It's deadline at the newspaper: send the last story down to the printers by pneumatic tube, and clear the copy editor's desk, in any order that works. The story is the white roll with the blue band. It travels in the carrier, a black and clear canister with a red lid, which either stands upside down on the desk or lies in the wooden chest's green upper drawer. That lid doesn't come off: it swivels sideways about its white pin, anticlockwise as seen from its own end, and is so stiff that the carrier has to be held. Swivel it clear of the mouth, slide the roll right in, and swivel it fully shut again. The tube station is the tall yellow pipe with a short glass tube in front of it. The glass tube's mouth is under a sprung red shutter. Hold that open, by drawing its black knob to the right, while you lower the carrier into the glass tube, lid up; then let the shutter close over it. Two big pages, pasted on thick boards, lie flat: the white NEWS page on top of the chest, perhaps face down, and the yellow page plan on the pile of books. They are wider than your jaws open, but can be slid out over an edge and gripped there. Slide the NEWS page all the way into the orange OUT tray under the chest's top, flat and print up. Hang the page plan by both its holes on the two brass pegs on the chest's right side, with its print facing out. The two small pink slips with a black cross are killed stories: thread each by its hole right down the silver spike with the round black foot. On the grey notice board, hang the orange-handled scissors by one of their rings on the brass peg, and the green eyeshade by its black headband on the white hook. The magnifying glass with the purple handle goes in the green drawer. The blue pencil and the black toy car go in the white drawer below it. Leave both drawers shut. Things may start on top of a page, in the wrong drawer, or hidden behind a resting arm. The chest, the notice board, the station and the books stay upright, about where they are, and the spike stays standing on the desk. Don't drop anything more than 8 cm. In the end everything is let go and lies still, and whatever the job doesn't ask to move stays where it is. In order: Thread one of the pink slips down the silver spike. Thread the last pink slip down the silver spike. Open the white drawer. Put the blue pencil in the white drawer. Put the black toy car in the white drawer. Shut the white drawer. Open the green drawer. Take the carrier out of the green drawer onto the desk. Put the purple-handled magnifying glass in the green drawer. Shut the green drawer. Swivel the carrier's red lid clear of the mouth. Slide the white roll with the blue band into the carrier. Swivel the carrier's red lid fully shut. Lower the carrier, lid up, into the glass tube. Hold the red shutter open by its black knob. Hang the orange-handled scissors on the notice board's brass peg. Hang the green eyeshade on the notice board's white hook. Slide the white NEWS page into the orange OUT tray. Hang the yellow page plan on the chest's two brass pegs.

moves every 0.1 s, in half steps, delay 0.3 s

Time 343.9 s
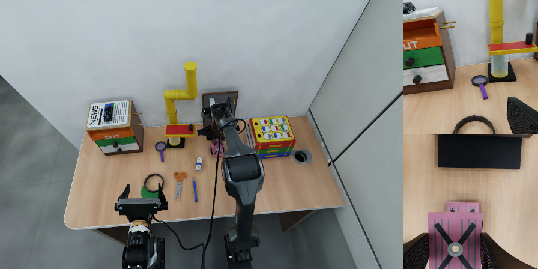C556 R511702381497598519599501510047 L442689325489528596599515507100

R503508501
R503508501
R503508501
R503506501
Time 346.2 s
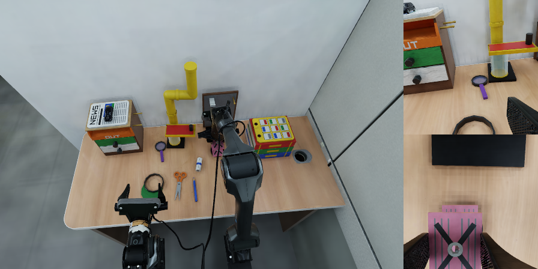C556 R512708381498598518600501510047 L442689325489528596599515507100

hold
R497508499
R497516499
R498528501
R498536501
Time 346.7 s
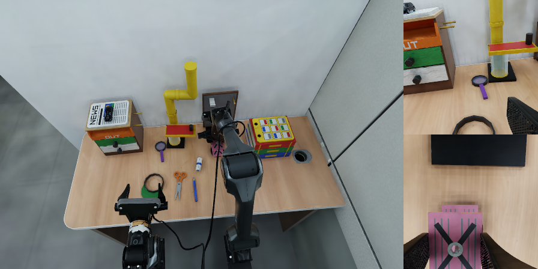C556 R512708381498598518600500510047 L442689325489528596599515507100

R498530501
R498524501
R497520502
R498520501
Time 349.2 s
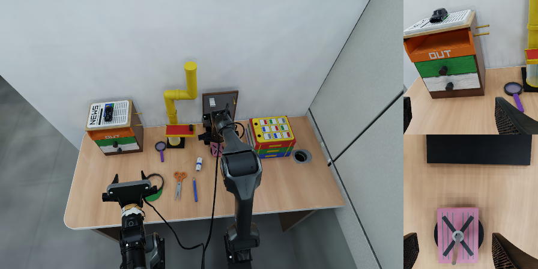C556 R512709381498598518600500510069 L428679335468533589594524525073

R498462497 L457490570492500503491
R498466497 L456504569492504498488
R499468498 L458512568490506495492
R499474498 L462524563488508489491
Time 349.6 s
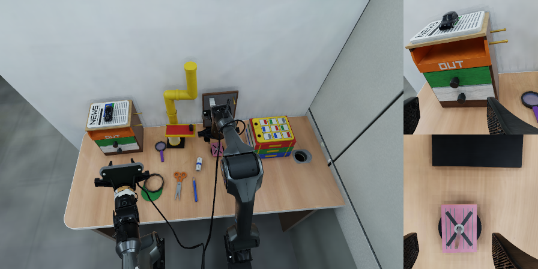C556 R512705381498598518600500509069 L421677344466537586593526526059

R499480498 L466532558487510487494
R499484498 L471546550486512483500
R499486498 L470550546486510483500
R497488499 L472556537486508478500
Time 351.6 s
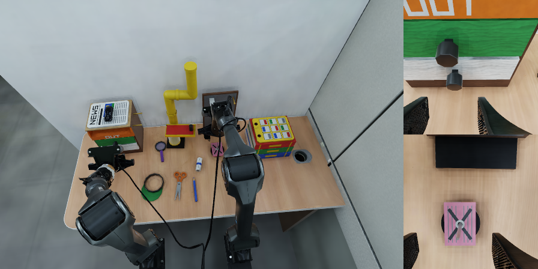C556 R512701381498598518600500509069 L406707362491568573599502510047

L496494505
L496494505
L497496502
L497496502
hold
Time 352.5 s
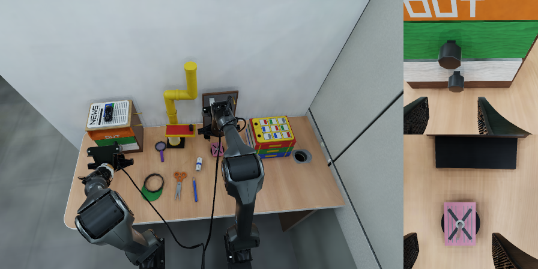C556 R512701381498598518600500509069 L406706363491568573599502510047

L498514518
L495524532
L493532545502500499500
L493532545
L494530539
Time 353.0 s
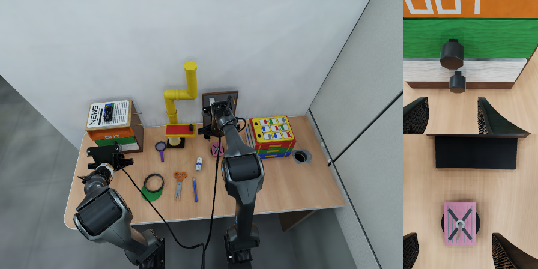C556 R512701381498598518600500509069 L405708365491568573599501511047

L497520528
L499514520
L499508510499498503494
L500504504498498501494
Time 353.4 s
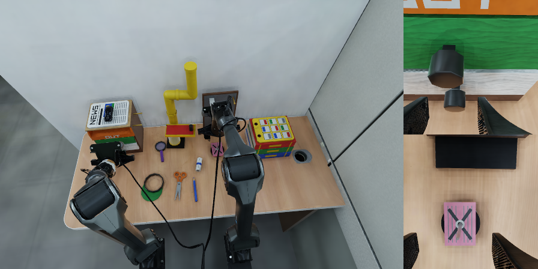C556 R512701381498598518600500509069 L404714372492567574599500511047

L501502502498500501488
L501502502498500501488
L503502501498500501488
L503504501498500501488
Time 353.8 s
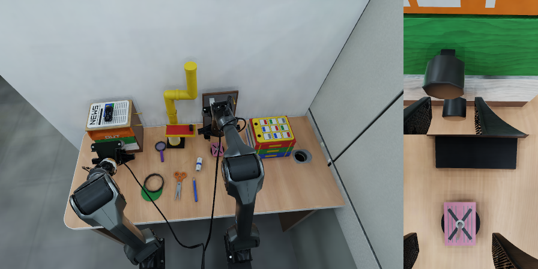C556 R512701381498598518600500509069 L403714373491567574599500511036

L503502501498500501488
L502502499498500501488
L499502498498500501489
L499502498498500501494
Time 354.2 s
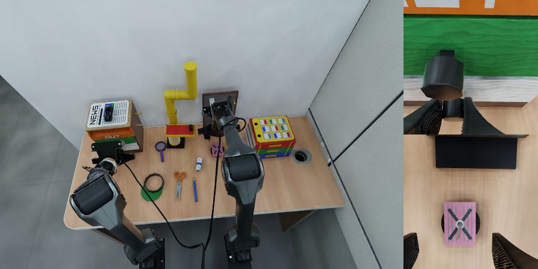C556 R512701381498598518600500509069 L404714373491567574599501511019

L499502498498500501494
L500502486498500501494
L502502470498500501504
L505502445
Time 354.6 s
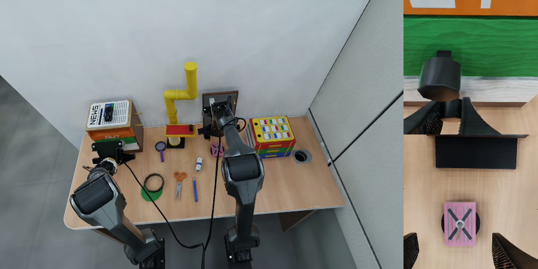C556 R512701381498598518600500509069 L404714373491567574599501511019

L509504422
L510502412
L511502417
L509502440
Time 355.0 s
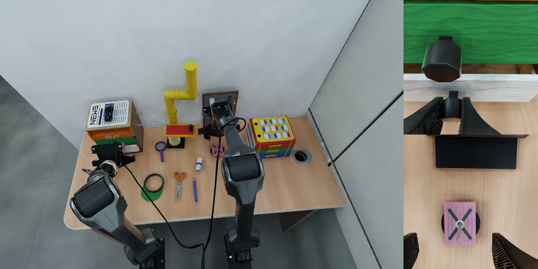C556 R512701381498598518600500509069 L405714367491568573599501511019

L508500450
L507500452
L507500455
L507500460
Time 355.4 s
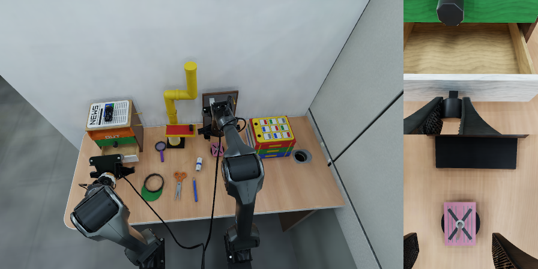C556 R512701381498598518600500509069 L406714357491568573599501511019

L505500468
L506500472
L505500475
L505500475
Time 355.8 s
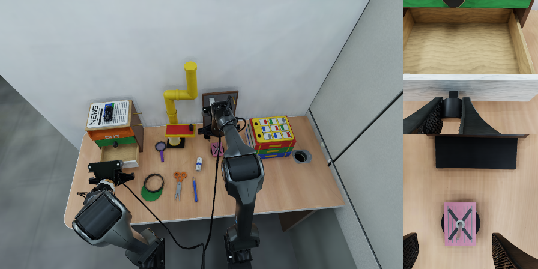C556 R512701381498598518600500509069 L406714350491568573599501511019

L505500475
L505498478
L505498485
L505498490
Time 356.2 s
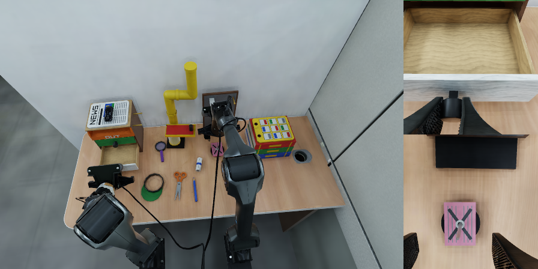C556 R512701381498598518600500509069 L407714348491568573599501511019

L505498492502500499523
L506498494502500499523
L506498494502500499514
L507500496
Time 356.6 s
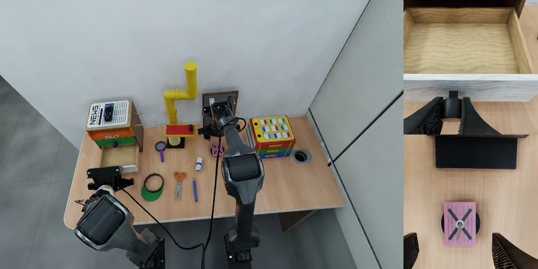C556 R512701381498598518600500509069 L406714346491568573599501511028

L505500497
L506500498
L504498502
L504498502
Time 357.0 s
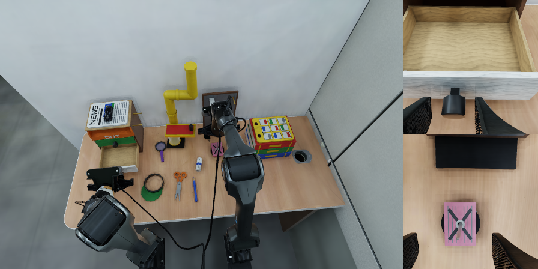C556 R512701381498598518600500509069 L407715345491568573599501512042

hold
hold
hold
hold
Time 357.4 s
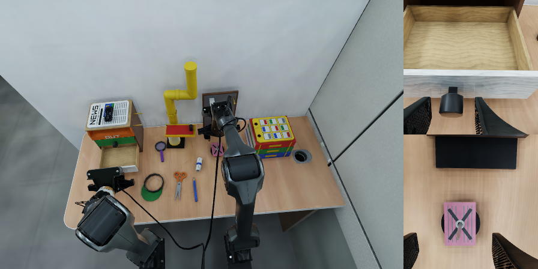C556 R512701381498598518600500509069 L407714345491567573599501511042

R494502487 L500490496
R488504474 L501480490
R478510452501502502495 L502474484
R469516437504500502495 L502472484
R466518429504502502490 L500472486
R465516427506502501490 L499470487
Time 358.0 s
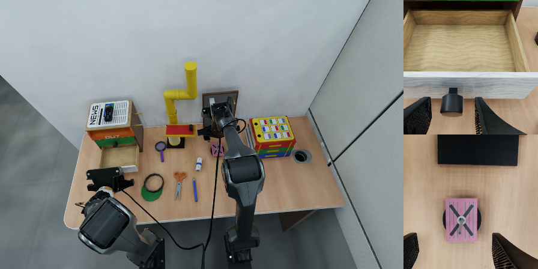C556 R510701376498598518599501510066 L408711344491567574599501511042

R466516429506502501490 L494468487
R466516429504502500490 L492466488498500501500
R469516430504502500490 L493474493
R469516430506502498490 L492484498
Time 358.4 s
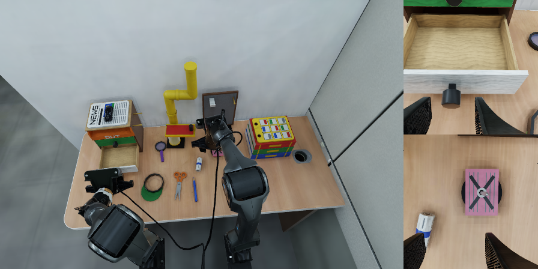C556 R504702364496598520599502510053 L408708341492567574599500511042

R470516429506502498490 L493490500
R469516430506502498491 L493490500
R469516430504502500495 L493492500
R472516435 L494492499
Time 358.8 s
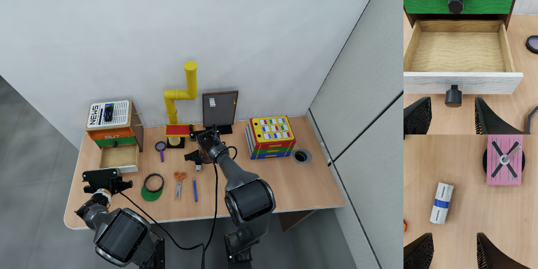C556 R497704350496597522599502511036 L408705341491566574599501511042

R482512454504502500500 L497494499
R485510462 L499496498
R487510465
R489510469
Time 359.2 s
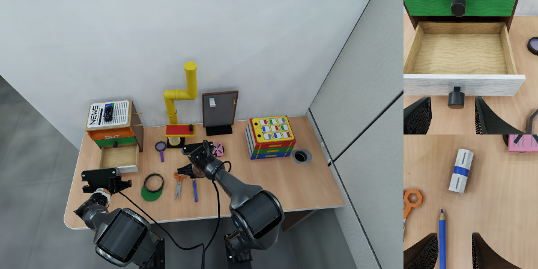C556 R492705340496597523599502511033 L408705341491566574599501511042

R491510472
R493510478504500500500
R495510482
R497508485
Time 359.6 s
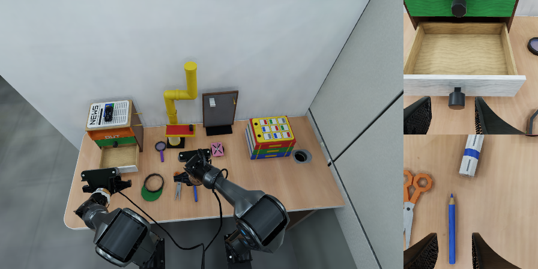C556 R490706335496597524599502510033 L407705341491566574599502511042

R497508485
R497508485
R499508487
R502508492
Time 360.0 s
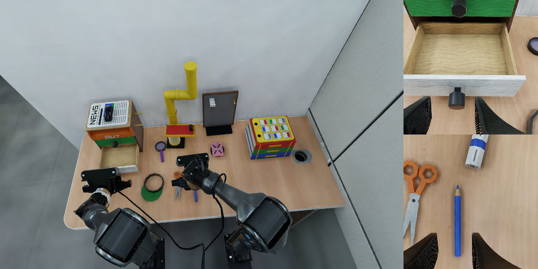C556 R488706332495597526599502511033 L407705341491566574599502511042

R505508497
R506506498
R506506498
R506506498
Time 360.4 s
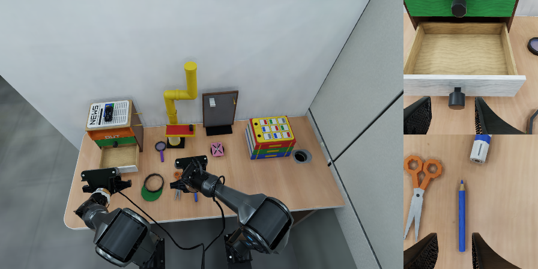C556 R487707330495596526599502510033 L407705341491566574599502511042

R507506500
R506506501
hold
hold
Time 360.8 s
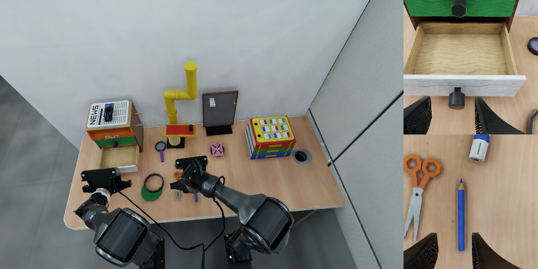C556 R488707330496596526599501510033 L407705341491566574599502511042

hold
hold
hold
hold
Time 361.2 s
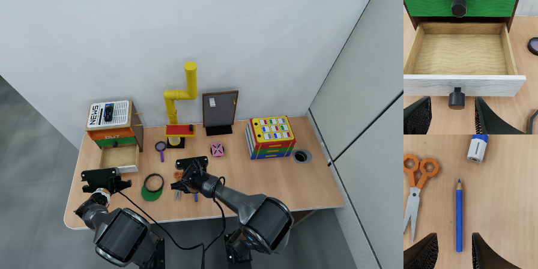C556 R488707330496596526599501511033 L407705341490566574599502511042

R498512501 L500500500500500500500
R499524503
R497544507
R497556507499498498500
R497548507
R498540508
R498536508
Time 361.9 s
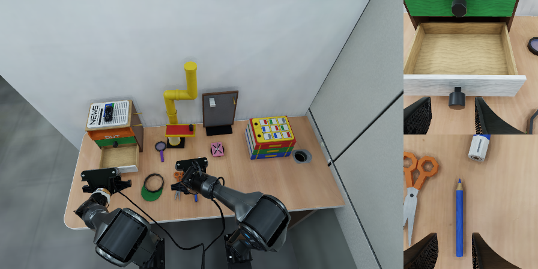C556 R488713331496596526599501511033 L407705341490566574599502511042

R500534507
R503524505
R503520505
R503520505
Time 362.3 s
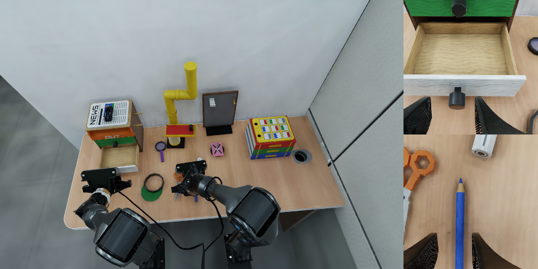C556 R487719332496596527599501512033 L407705341490566574599502511042

R502522503
R502520503
R502518503
R504518502
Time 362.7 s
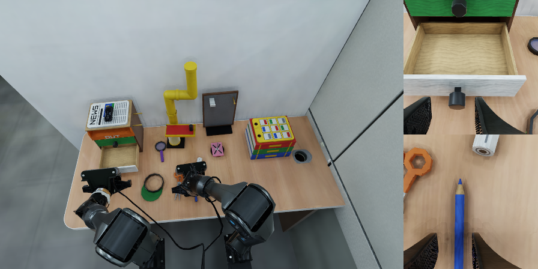C556 R487722332496596527599501512033 L407705341490566574599502511042

R504514502
R504508502
R504504502
R506504501
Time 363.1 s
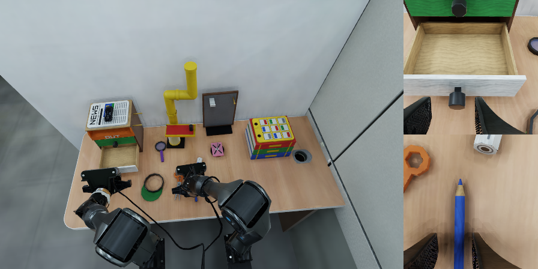C556 R487724333496596527599501512033 L407705341490566574599502511042

R506504501
R503504501
R503504501
hold
hold
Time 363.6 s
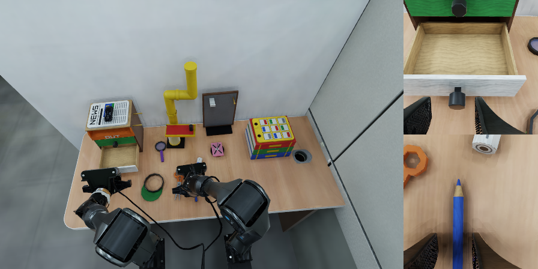C556 R487725333496596527599501512033 L407705341490566574599502511042

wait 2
R500500500500498500494
R500500500500498500494
R502500499500498500488
R502500499500498500488
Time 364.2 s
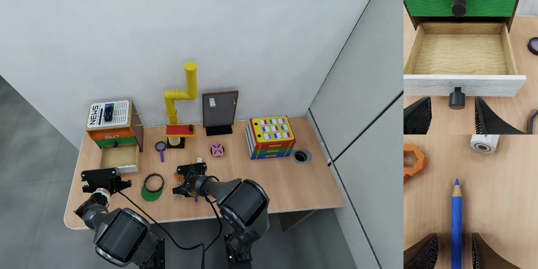C556 R487725333496596527599501512030 L407705341490566574599502511042

R499500498500498500488
R501500497500500500490
R501500497500500500492
R501500497500500500495
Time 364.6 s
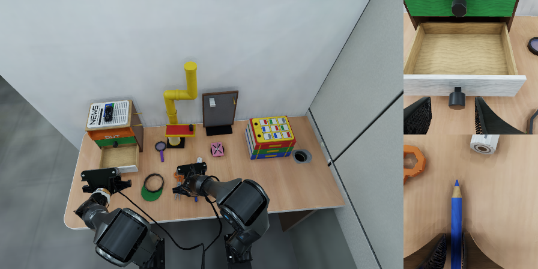C556 R487725333496596527599501512013 L407705341490566574599502511042

R502500499500500500495
R502500499500500500495 L493494504505492504500
R501500497500500500504 L488488508511484510500
L482490502512476518500
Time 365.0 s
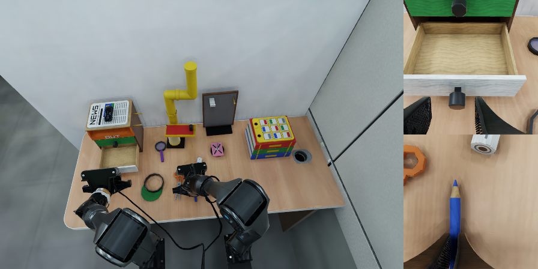C556 R487725333496596527599501512008 L407705341490566574599502512042

L485498495509470525500
R502488499 L489506483500468529500
R502476499 L492510477490466528500
R498452501 L499516472475472516500
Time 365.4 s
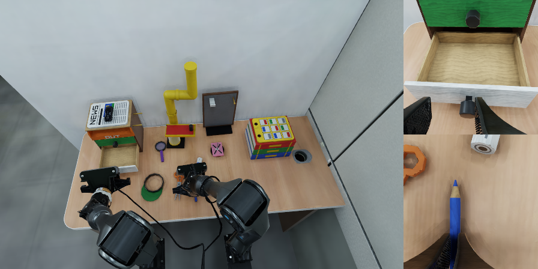C556 R487725333495596527599501512008 L404702341473559576596513525042

R492434503 L506522470466476506500
R470430512503492501500 L514526470461488487500
R453434519506486501500 L511520476464492485500
R459456514506486501500 L514512489475502480500
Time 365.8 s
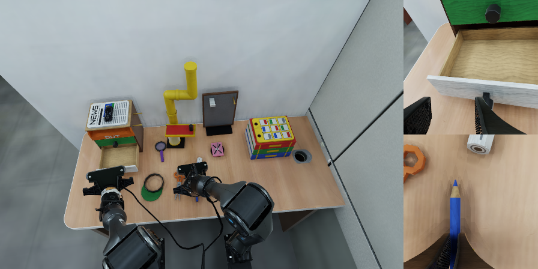C556 R488719333497596526599500512008 L403704337456565562590527535042

R450458518507484503500 L512510485482510476500
R463472512504488502500 L515504493493516478500
R450466518506484501500 L517504489495520470500
R438464521507480500500 L523500485505528468500
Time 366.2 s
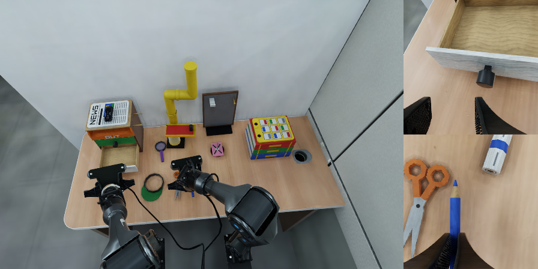C556 R482712335495596529598499520008 L404706333462577550591524533042

R425458525507474500500 L531500478515530469500
R420458528509472499500 L537498483522528479500
R421458529511470498500 L538498492524522489500
R420462528511470498500 L542504492522516493500
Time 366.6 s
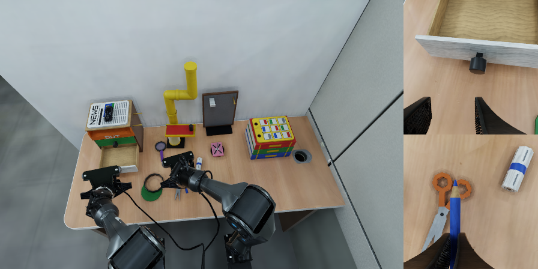C556 R473707338491595531595498531008 L406706330480580557597508522042

R421462529511470498500 L541502490523514495500
R421464529511470498500 L542500494524512496500
R420464531511470498500 L541498497524512501500
R419466529512470497500 L532498501517508501500
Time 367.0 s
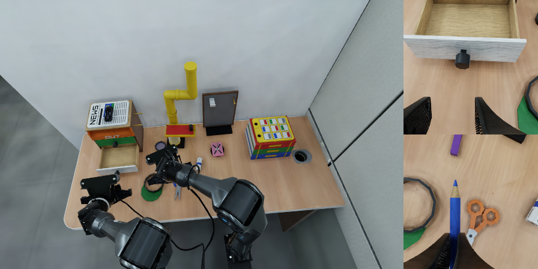C556 R461702342487593534589496546008 L410705328487573567599503515042

R419468529513468499500 L524498504512506500500
R419472529513468499500 L514500503505502497500
R417472530513468499500 L511502502
R415474531513468499500 L511502502
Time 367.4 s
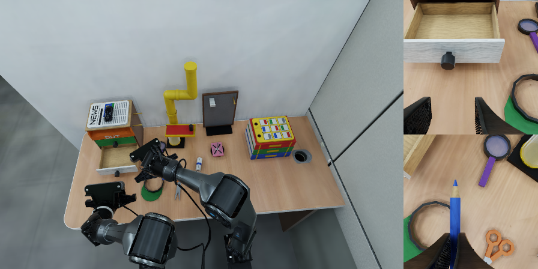C556 R448698347482592536580492560008 L414705328489567573599504511042

R414476529512468500500 L511502502
R416478528511468498500 L511502502
R415480527511468498500 L507502500
R415484524512468500500
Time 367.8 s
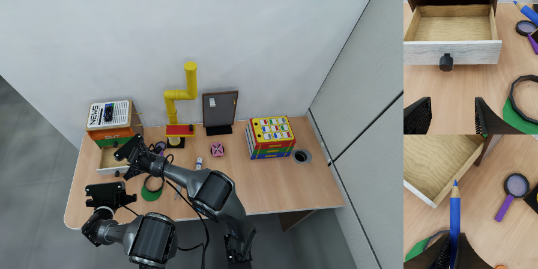C556 R437696351478590538570487571008 L414705328489567574599503511042

R419486522510470501500
R440488515506478501500
R448488512506482501500
R454488511506484501500
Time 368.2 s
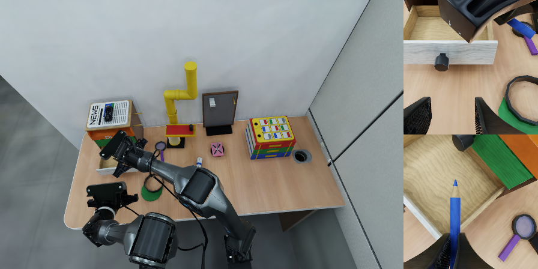C556 R424695356473588539556481581008 L415705328490566574599502511042

R454488511504486502500
R459488507504486502500
R464488504502490503500
R469490503502490503500
